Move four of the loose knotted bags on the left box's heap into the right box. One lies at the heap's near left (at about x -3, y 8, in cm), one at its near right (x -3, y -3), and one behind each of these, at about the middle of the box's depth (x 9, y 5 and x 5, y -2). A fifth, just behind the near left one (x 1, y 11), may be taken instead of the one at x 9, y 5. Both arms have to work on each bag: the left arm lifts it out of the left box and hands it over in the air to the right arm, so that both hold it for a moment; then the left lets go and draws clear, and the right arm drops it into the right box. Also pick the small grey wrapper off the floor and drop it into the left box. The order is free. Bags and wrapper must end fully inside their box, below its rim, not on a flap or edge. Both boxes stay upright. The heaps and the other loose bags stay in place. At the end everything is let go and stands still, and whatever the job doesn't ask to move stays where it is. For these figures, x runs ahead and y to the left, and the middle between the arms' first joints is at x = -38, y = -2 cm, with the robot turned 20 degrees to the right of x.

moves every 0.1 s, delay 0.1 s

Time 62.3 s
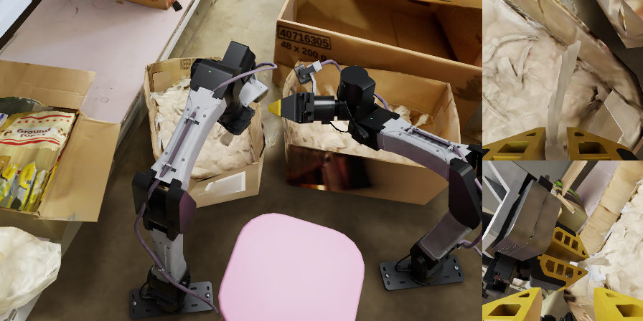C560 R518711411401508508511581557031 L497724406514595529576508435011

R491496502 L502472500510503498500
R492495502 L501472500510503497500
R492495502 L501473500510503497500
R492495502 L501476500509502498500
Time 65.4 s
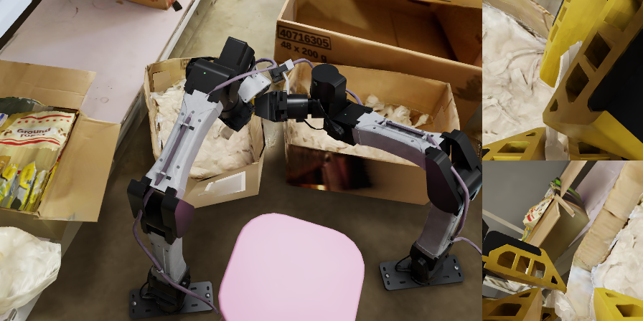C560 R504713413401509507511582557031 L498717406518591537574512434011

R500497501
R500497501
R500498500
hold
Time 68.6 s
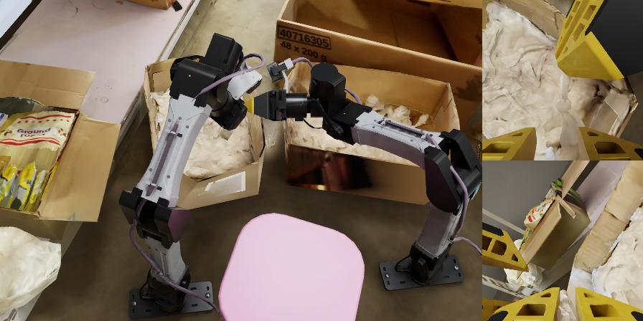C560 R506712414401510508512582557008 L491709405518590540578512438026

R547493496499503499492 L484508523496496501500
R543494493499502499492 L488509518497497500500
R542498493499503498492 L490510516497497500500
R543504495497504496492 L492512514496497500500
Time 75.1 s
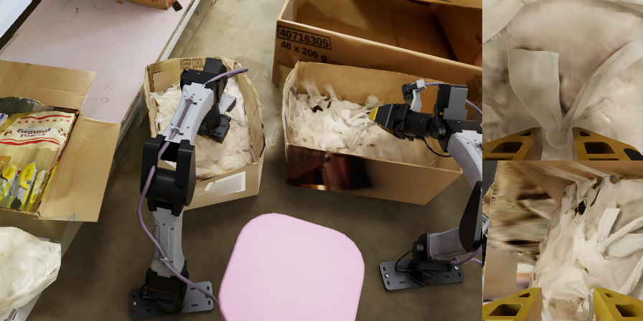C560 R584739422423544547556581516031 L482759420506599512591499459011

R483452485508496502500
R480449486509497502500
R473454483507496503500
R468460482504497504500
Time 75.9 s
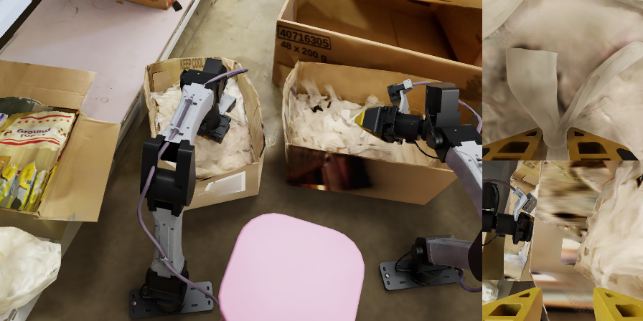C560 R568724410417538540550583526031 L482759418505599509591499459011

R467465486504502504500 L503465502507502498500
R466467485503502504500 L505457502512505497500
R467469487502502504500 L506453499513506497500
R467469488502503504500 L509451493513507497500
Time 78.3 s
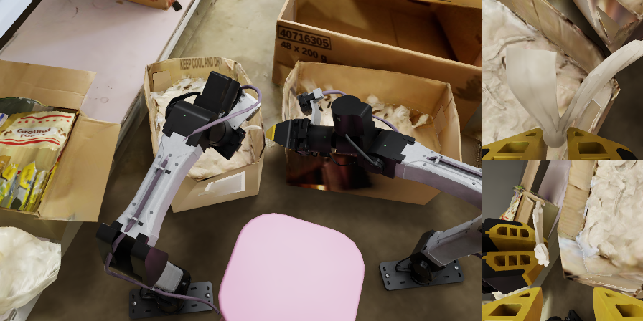C560 R517713393410531530541585535031 L495717392525585547576513437011

R494477500502502505500 L503500500
R494477499502502505500 L503500501
R495477499502502505500 L503501502
R495478499502502505500 L503501502
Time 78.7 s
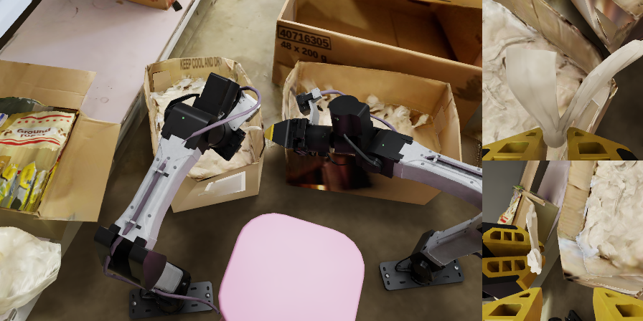C560 R516712393409530530540585535031 L495716392525584548576513437011

R497482500501502504500 L503501502
R499490501500502502500 L503501502
R500496501 L503501502
L502501502
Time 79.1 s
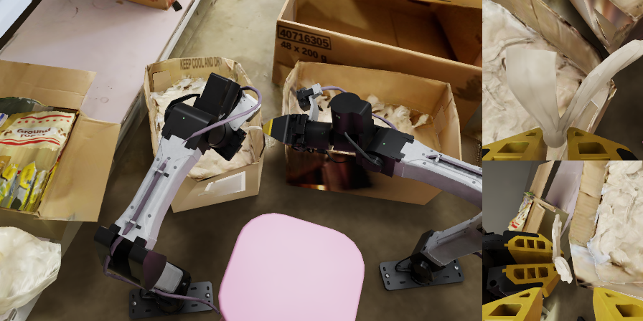C560 R515708394409527532538586535031 L495716392526584548577512437011

L501501502
L501501502
L501501502
L501501502
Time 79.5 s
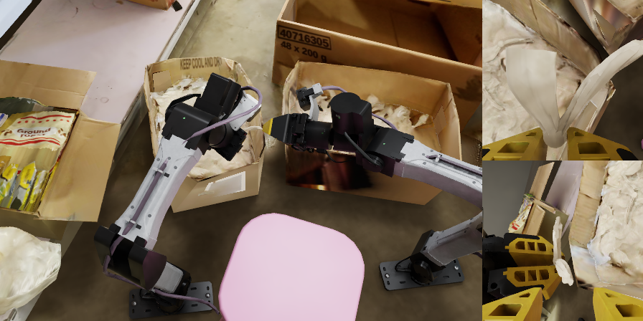C560 R515708394409527532538586535031 L495717392526584547577512437011

hold
hold
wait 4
R494502500
R489504501
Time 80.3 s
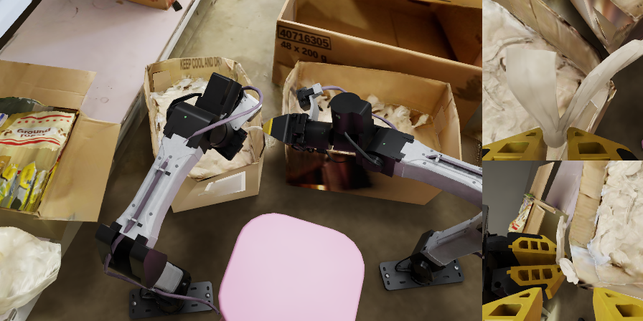C560 R515708393409527532537586535031 L496717392525585547577512437011

R485506503
R485507506
R487505507
R491502506
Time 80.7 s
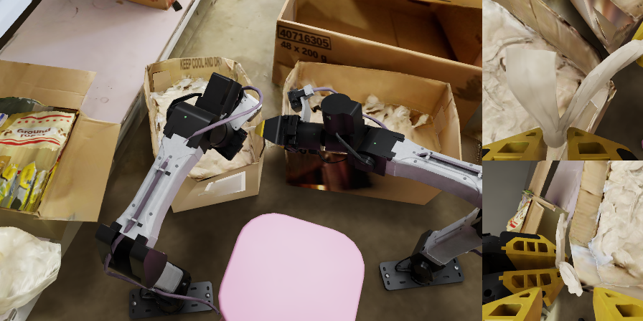C560 R510710394409528531538586535031 L496717392525584547577512437011

R492501505
R492501505
R491501505
R491503506
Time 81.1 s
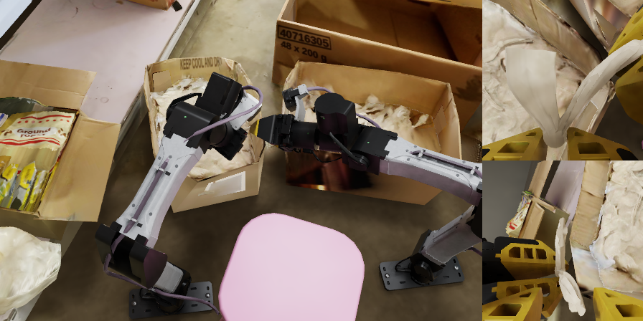C560 R508710395409527531538586535031 L496717392526584547577512437011

R492502505
R495502504
R497501503
R498500503
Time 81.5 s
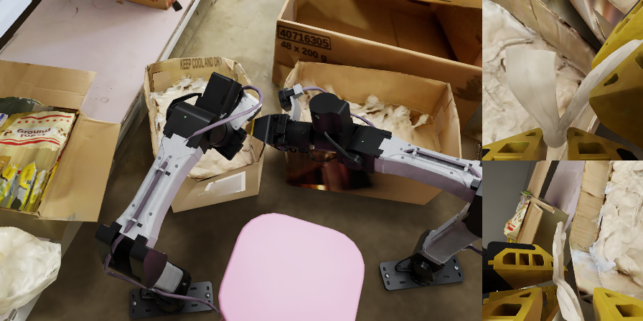C560 R506711395409527531538586535031 L496717392526584547577512437011

R499500503
R499500503
R499500503
R499501502
R499501502
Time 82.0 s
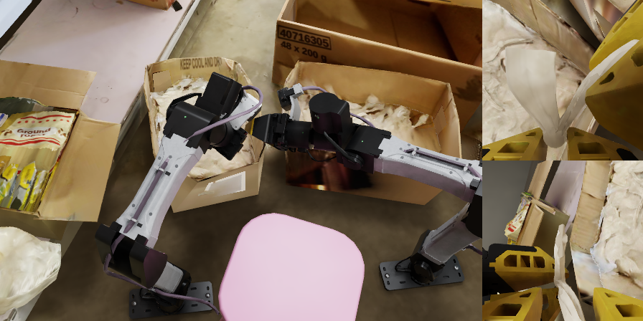C560 R506711396409527532538586535031 L496717392526584547577512437011

hold
hold
hold
R500499500501500500468
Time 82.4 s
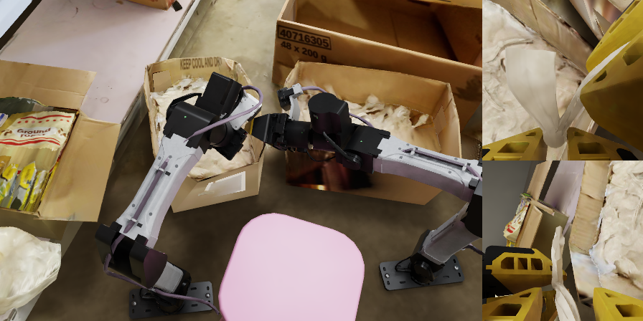C560 R506711396409527532538586535021 L496717392526584547577512437011

R500500500500500500468
R500500500500500500489
R500503501500500499491
R500503501500500499491
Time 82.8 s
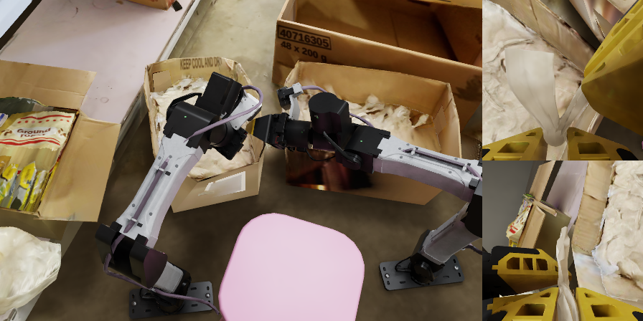C560 R505710396409526532537586535008 L496717392525584548577512437011

R500503501500500499492
R500503501
R500503501
R500503501
R500503501
R500503501
R500503500
R500503500
R500503501
R500503500
R500502501
R500502500
R500502500
R500502500
R500502500
R500502500
R501502500 L500500500500500500539
R501502500 L500500500500500500539
L500500500500500500520
R502494499
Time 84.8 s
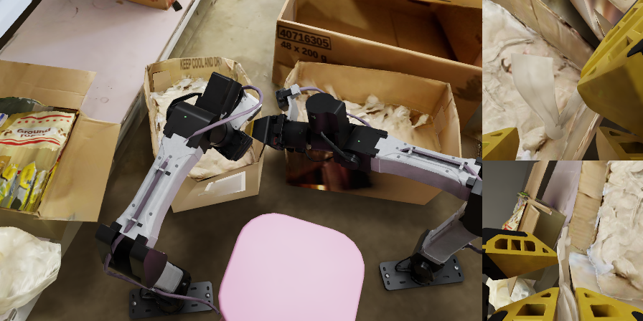C560 R505712396410528532539585535008 L496717392525584548577512437049

R502494499
R502494498
R502494498 L498494496502500499500
R502494499 L496487492504500498500
R502494499 L493479487507500497500
R501495498 L491472483510500495500
R501495498 L495475481507500497500
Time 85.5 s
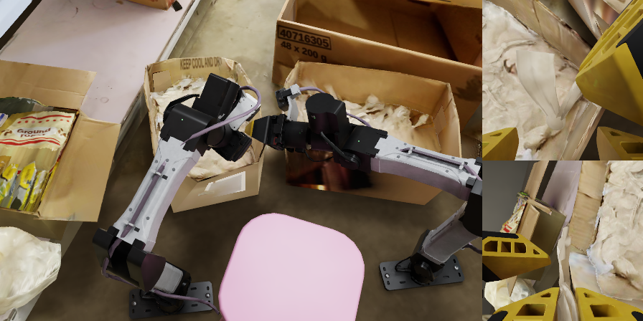C560 R505712396410528532539585535008 L494713390527581552577513438049

R501496499 L500482482502500499500
R513495497 L509496484496500502500
R524495494 L514506485493500503500
R535497495 L517513488492499504500
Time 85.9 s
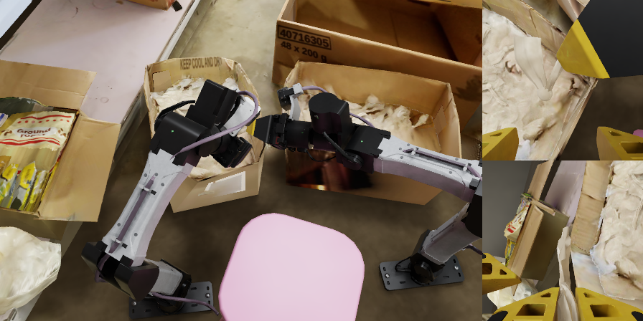C560 R508709395409526532537586536008 L497708383529581550575513435049

R542502500499500498492 L517517491491498505500
R538509502498500496492 L514514494493497504500
R535514505498499495492 L513514495493497504500
R535516508498498495492 L512514495493497504500
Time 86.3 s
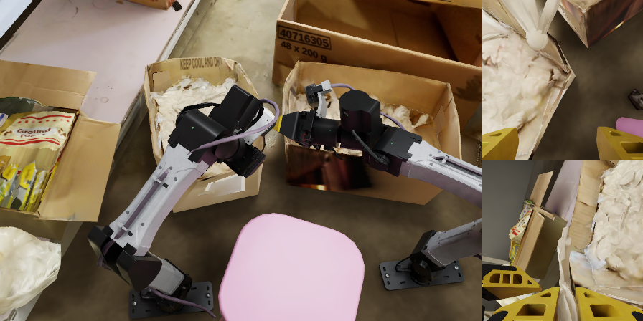C560 R522707396410526535538586534008 L503713379525587542573511433049

R538519510498498495492 L513515494493498504500
R537520511499497495492 L513517494493498504500
R535521511499496495492 L513517494493498504500
R533522512499495495492 L513518494492498504500
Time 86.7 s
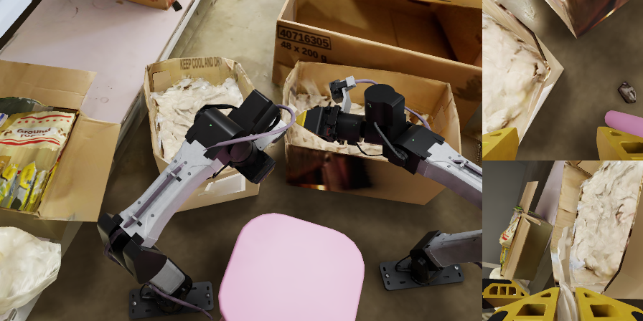C560 R536710402412529538542585532008 L508717376522591535572509432049

R531524513498495495492 L513519495492498505500
R530525514498495495492 L513519495492499504500
R530525514498494496492 L513519494492499504500
R529527516498494496492 L512519493492499504500
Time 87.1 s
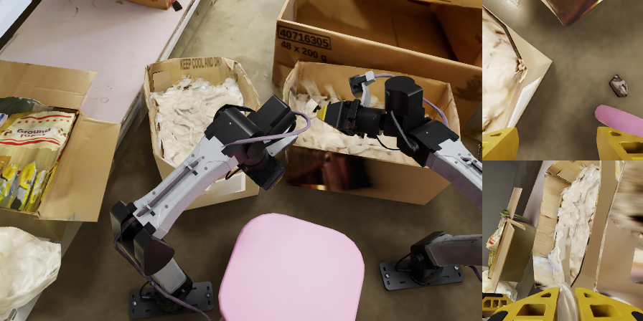C560 R549714409414533540546583531008 L512723374518594528572507431049

R527531517498494496492 L513521493491500504500
R525534518497494496492 L513521493491500504500
R524537518496495496492 L512523492490500504500
R524537519497495496492 L512524492490500504500
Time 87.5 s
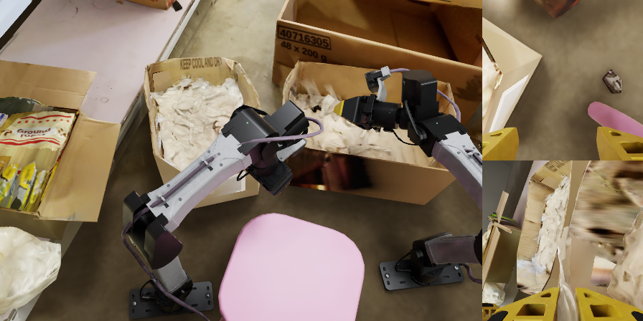C560 R559720417416536540549581531008 L516728373514597522571506430049

R522535517497495497492 L511523492490500504500
R515529511497495498492 L507520493492500504500
R510526508498495498492 L505518493492500503500
R507525506498496499492 L502517494493499503500
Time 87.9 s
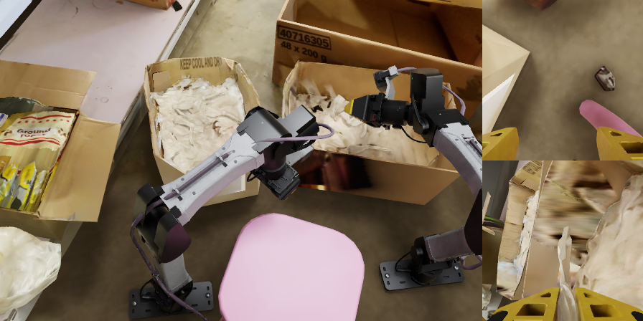C560 R566728422416539539552580531008 L519732372511598516571504429049

R507527506497497499492 L502519494493500503500
R506527505496497499492 L501519494493500504500
R505524504496497500492 L501519494493500504500
R504521504497498500492 L500519495493500504500
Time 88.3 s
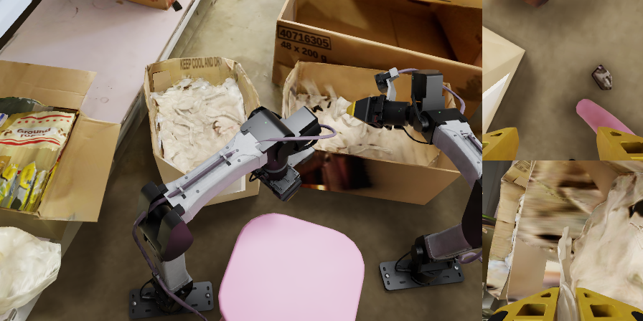C560 R568732424417540538553579531008 L520734372510599514570502429049

R503520503497498500492 L500518494493500503500
R503520502496498500492 L499518494494500503500
R504521503496498500492 L499518495494500503500
R504521503496498500492 L500517495494500504500
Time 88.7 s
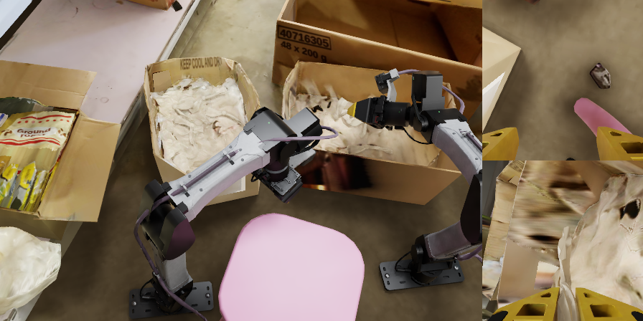C560 R569734425417541539554578532008 L520736371510599512570502429049

R502518501496498501492 L500516496494500503500
R501515500496498501492 L499514496495500503500
R500513499496498501492 L498512496496500502500
R500513499496498501492 L498512496496500502500
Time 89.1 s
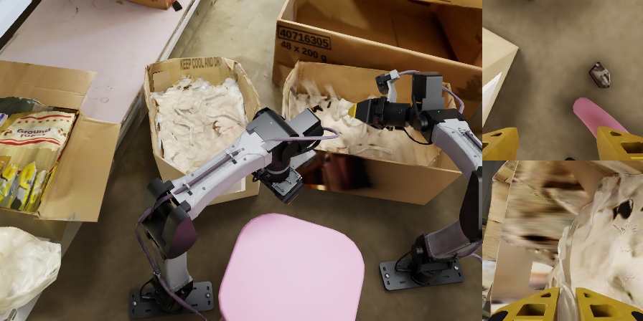C560 R570735426417541539554578532008 L520737371509599510570501429049

R500513499496498501492 L498512496496500503500
R500513499496498501492 L499509497497500502500
R500511499496498501492 L499506498
R500506499 L499504498
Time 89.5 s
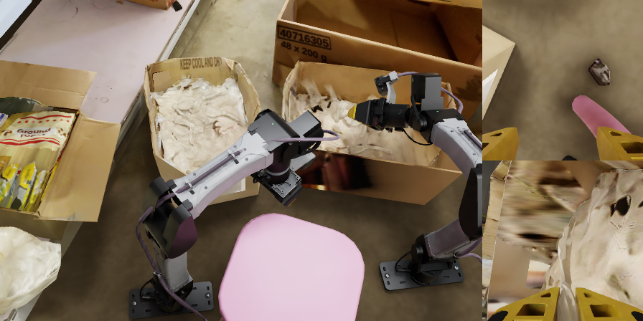C560 R570738426417542536553579530008 L520739370507599508570500429049

R500502499 L500502499
hold
hold
hold
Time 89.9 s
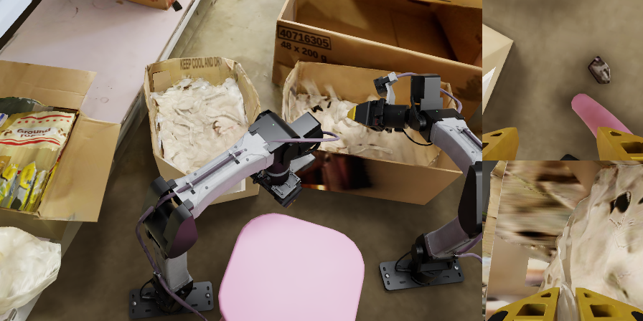C560 R570738426416541535552580531008 L520739370507599507570500429049

hold
hold
hold
hold
R500500501500501500536 L502507499498497501500
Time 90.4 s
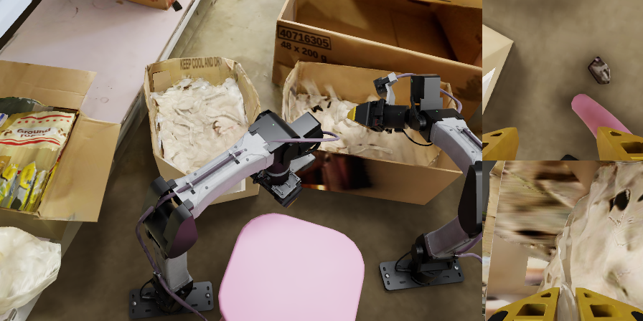C560 R570739426416542535552580530008 L520739370507599507570500429049

R500500501500501500536 L504514497496495502500
R500500501500501500523 L507524494493491503500
L508529492491488504500
L509531490490486504500
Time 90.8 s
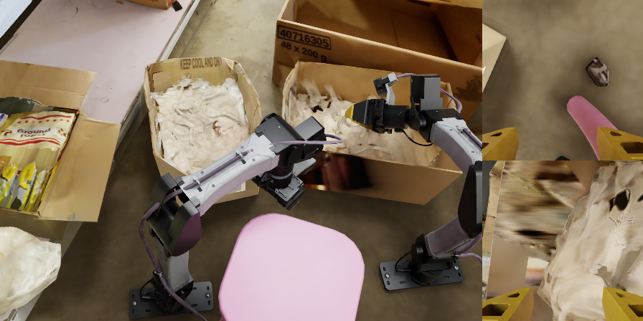C560 R570739426416542535552580530043 L522746369503600502575499433049

L510532489489484504500
L510534486488484504500
L510536485488484505500
L509536483488486505500
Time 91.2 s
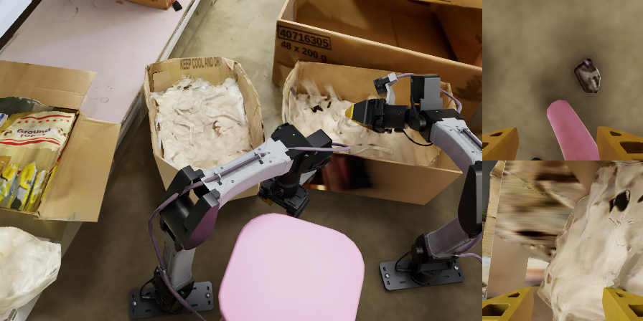C560 R570739426416541535552580530043 L525758365498600491584497445049

L509533484489488504500
L507527486490490504500
L505517490493493502500
L504513491494494502500
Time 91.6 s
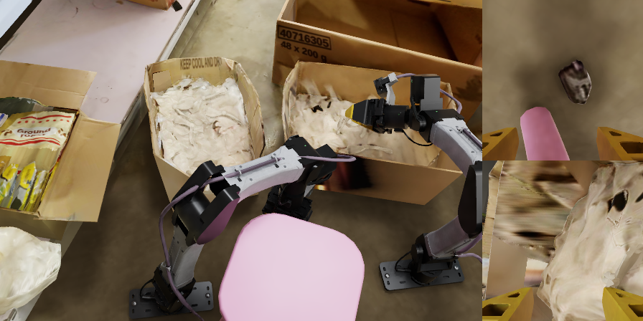C560 R570739426417542536553580529043 L528768361495598480589496455049

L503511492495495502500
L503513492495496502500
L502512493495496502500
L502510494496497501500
